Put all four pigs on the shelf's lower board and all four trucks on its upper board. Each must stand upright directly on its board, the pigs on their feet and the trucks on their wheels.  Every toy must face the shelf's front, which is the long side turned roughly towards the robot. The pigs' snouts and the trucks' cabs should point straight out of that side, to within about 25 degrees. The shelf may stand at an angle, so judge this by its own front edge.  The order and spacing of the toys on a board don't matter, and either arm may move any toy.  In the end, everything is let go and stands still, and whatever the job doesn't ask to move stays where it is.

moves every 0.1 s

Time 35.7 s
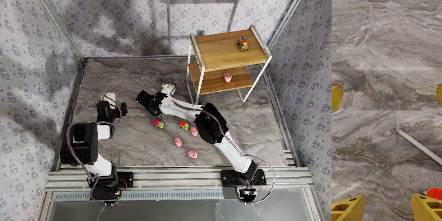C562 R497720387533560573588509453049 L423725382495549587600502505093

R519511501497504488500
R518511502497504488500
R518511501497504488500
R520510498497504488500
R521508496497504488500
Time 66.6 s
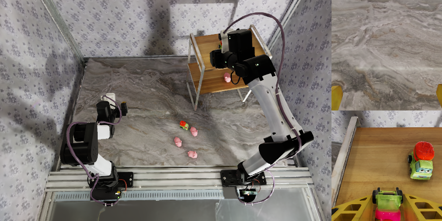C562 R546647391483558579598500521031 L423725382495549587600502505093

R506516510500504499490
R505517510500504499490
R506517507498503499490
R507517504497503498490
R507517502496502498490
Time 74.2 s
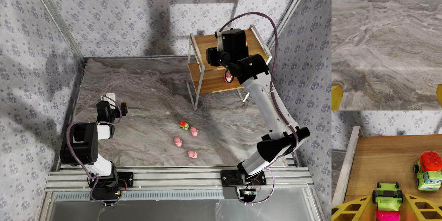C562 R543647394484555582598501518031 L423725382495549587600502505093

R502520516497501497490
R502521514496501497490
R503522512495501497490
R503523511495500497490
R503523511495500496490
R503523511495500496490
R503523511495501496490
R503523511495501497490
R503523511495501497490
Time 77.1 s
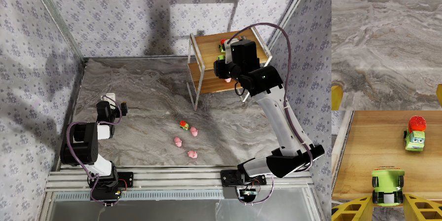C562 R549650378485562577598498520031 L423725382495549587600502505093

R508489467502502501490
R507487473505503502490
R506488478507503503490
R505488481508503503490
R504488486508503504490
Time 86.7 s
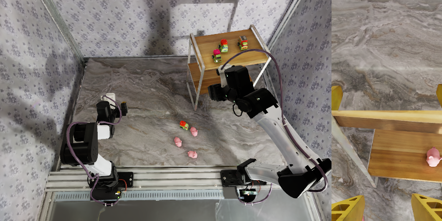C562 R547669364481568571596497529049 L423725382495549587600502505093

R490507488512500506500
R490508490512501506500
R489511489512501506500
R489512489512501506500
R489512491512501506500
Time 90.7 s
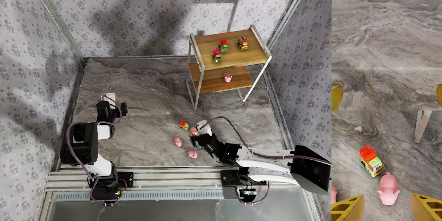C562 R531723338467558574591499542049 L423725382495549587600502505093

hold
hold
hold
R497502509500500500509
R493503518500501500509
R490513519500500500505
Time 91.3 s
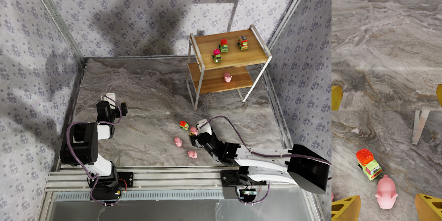C562 R531723339468558575592499540057 L423725382495549587600502505093

R488519516
R485512510500497502500
R487511507501497503500
R490512505501497503500
R493515504500497502500
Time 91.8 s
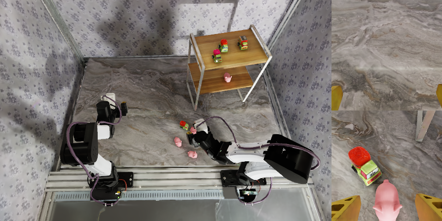C562 R529731343470558575592498539058 L423725382495549587600502505093

R494514503499497501500
R493509503500497501500
R493508504500497501500
R494510504499497500500
R495512504499497500500
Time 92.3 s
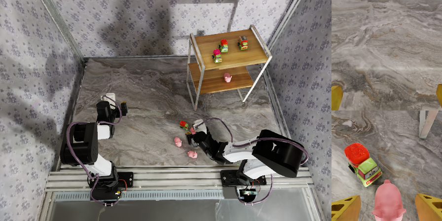C562 R528734345469557576592499538058 L423725382495549587600502505093

R496512504499497499500
R496509502499497500500
R496506501499497500500
R497505500498497500500
R497506500498497499500
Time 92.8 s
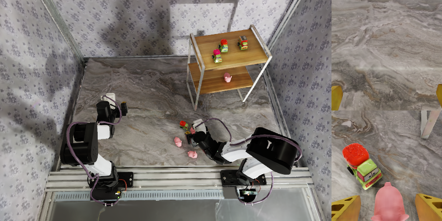C562 R527735345469557576592500538058 L423725382495549587600502505093

R498507499498497498500
R498507499498497498500
R498506500498497498500
R498503500
hold
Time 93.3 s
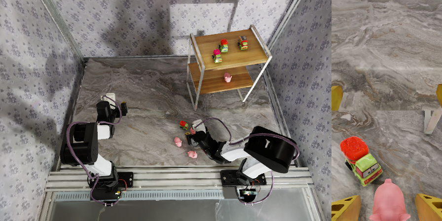C562 R527737345468559574591499541058 L423725382495549587600502505093

R498499500
hold
hold
hold
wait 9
R500499501500501501460
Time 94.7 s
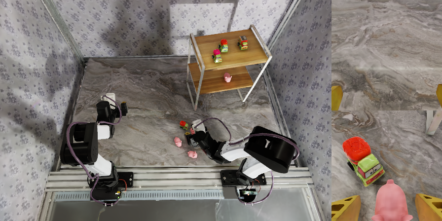C562 R527737345467559574591499541049 L423725382495549587600502505093

R500500500500500500460
R500500500500500500461
R500500500500500500479
R500500500500500500480
R500500500500500500480
hold
R501495500
R501489500
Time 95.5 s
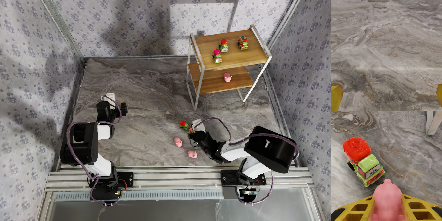C562 R527736345467559574591499541021 L423725382495549587600502505093

R502479501
R504471501501501501490
R513463503501502500490
R522460504501503498490
R530457512501505497490
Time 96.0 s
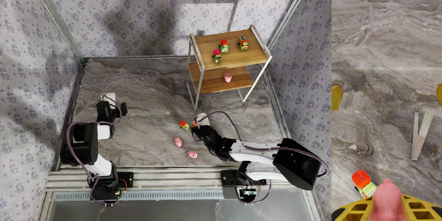C562 R530720349467552579593503537021 L423725382495549587600502505093

R531456518502506497490
R532459524502507496490
R531461527503506496490
R529459529504506497490
R527456530505506498490
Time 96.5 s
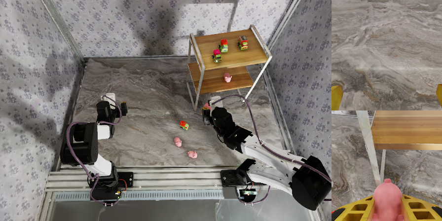C562 R543700362480546587598501522021 L423725382495549587600502505093

R522457527506504499490
R519460525506503500490
R510477514
R502491505
R496502500498496498490
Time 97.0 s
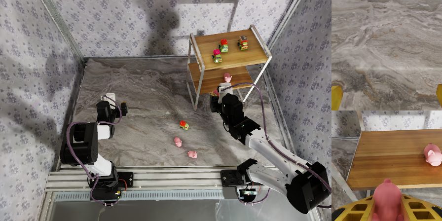C562 R550687370486539591599500515021 L423725382495549587600502505093

R496504499498497499490
R496502499498498499490
R496501500
R497501500
R497500500
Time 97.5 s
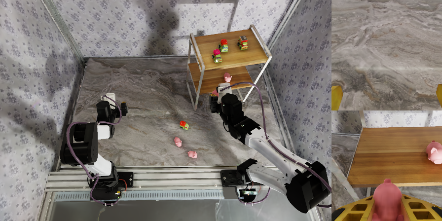C562 R550689370485541590599499517021 L423725382495549587600502505093

R498499500
hold
hold
hold
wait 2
R500500510502500500490
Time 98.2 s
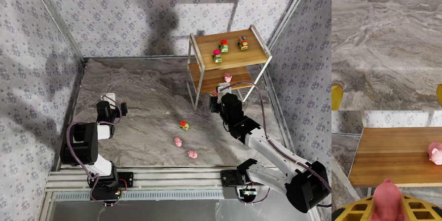C562 R549688370485541590598499517021 L423725382495549587600502505093

R501500519
R501501529505499501490
R501497534509499503490
R495495539511499504490
R491494540510498504490
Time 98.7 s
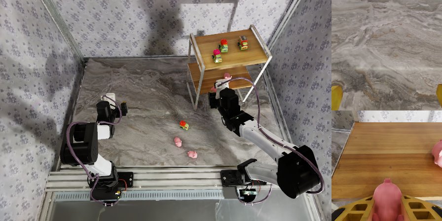C562 R550695380486544589598497517021 L423725382495549587600502505093

R490492536509498504490
R491487532508499504490
R493489527505500503490
R494492523503500502490
R496494520
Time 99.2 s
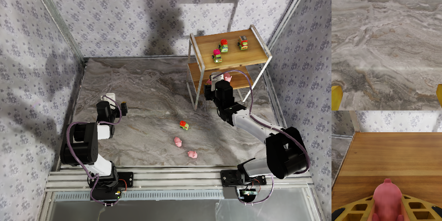C562 R546695391484541590598498518021 L423725382495549587600502505093

R499495514502500502490
R499496512
R500496511
R499499511502501501490
R500500512
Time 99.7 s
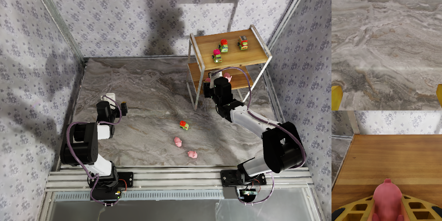C562 R545696394484542589598498518021 L423725382495549587600502505093

R500499512
R501498510
R502497507
R502496506
R502496505
R502496505
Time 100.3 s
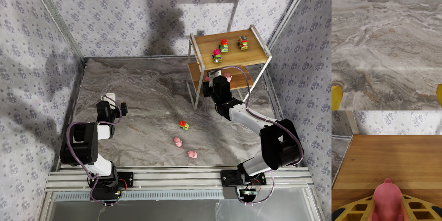C562 R545697396484543589598498518021 L423725382495549587600502505093

R502496505
R502497504
R501497503
R501498501
hold
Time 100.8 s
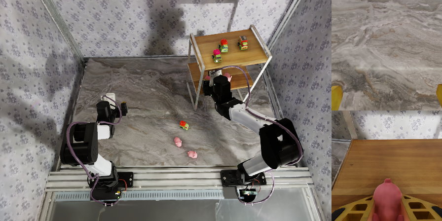C562 R545696397484540590598499518021 L423725382495549587600502505093

hold
hold
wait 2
R500502499499500500522
R500502499499500500522
R500502499499500500519
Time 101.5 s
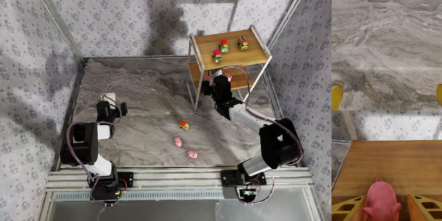C562 R545695397484540590598499517041 L423725382495549587600502505093

hold
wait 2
R502500491
R504499482
R509496469498498500500
R513492458498496500500
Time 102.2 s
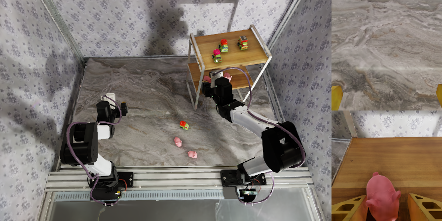C562 R546696394484540590598499517042 L423725382495549587600502505093

R515489452497492499500
R517492451495488498500
R514501457492487497500
R499518457489482496500
R483532456487478495500
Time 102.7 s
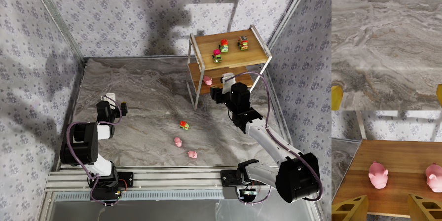C562 R552687379473539588596500529042 L423725382495549587600502505093

R479537460487480495500
R476538463488479495500
R472535466490477495500
R474529471492480496500
R471530470492479496500
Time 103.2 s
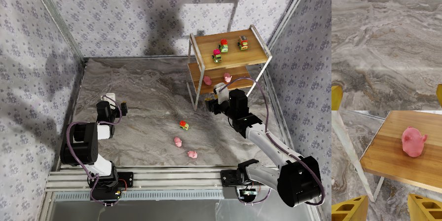C562 R546697371458549576587499549042 L423725382495549587600502505093

R470534469492479496500
R472535470492480496500
R472539468491480495500
R471538468492479495500
R472534469493480495500
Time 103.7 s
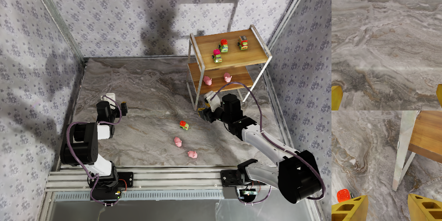C562 R536707362445556562574499567042 L423725382495549587600502505093

R473533469494480495500
R475529472495482496500
R477527473496483497500
R480523476497485497500
R483519478498487498500
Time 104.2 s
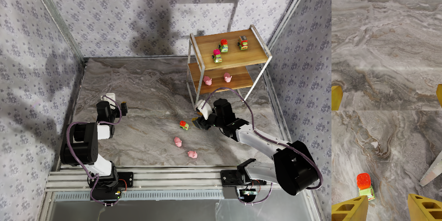C562 R529716355438562548561499579042 L423725382495549587600502505093

R486515481498488498500
R488515483498490499500
R489514483498491499500
R490513483498492499500
R490513483497492499500
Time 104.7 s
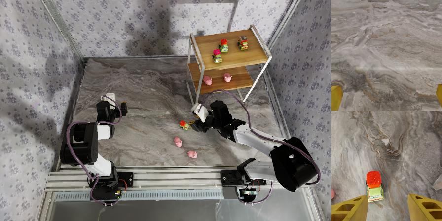C562 R526718353436563543555499583042 L423725382495549587600502505093

R491514484497492499500
R492514484497492499500
R493511486498494499500
R495509487498495499500
R496508488498496500500
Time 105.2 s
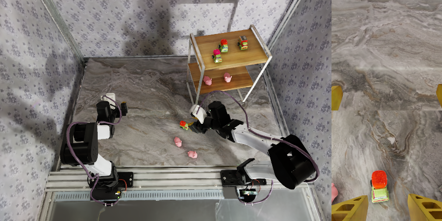C562 R524720351435564540552499586042 L423725382495549587600502505093

R497508489498496499500
R498508489497496499500
R498509488497496499500
R498509489497497499500
R499507491498498500500
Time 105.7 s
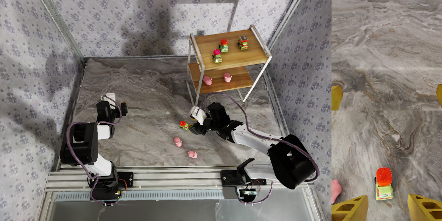C562 R523721349434565538549499587042 L423725382495549587600502505093

R499503496
hold
R499498501
R499498502
R500498502
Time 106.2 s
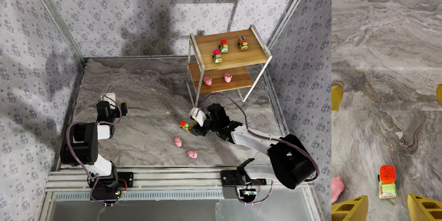C562 R523722348434565537549500587042 L423725382495549587600502505093

hold
hold
hold
R494500504500499500516
R488501506500498499516
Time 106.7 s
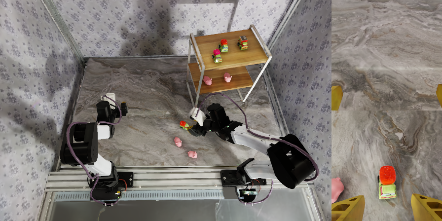C562 R523722348434565537548500587049 L423725382495549587600502505093

R486511508500498500509
R485513510
R488508512504499502500
R489506511504500502500
R491506509504500502500
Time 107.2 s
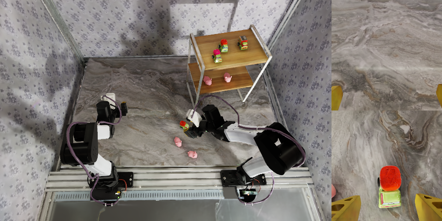C562 R520730350434567533546501589057 L423725382495549587600502505093

R492508507503500501500
R494509505
R496506503
R497506503
R498507503
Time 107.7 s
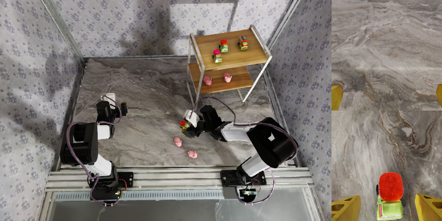C562 R517733351432565534545500589057 L423725382495549587600502505093

R498509503
R498510503
R498509503
R500506503
R501504503
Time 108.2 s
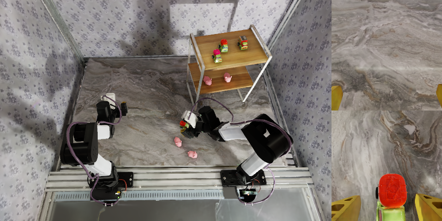C562 R516735351432565533544500590057 L423725382495549587600502505093

R501502502
R502503502
R502504501499503499500
R502504501499503499500
R503504501499503499500
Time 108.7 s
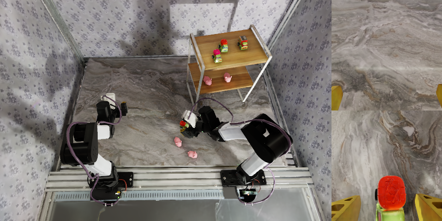C562 R515735352432565534545500589057 L423725382495549587600502505093

R503503501
R502502501
hold
hold
hold
